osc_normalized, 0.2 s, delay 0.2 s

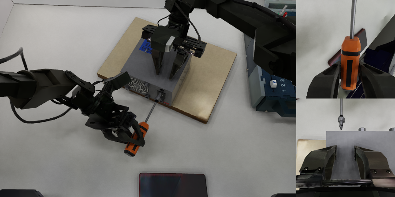R 376 -26 127, -46 21 -87, 42 91 -1, 29. L 198 50 104, -31 -64 -71, -29 -64 71, 24. Camera 22 -6 677, 44 4 -89, 2 -100 -4

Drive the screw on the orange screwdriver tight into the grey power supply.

[0.000, -0.004, 0.000, 0.000, 0.000, 0.000, 0.16, -0.010, 0.002, -0.010, 0.006, 0.014, 0.002, 1.00]
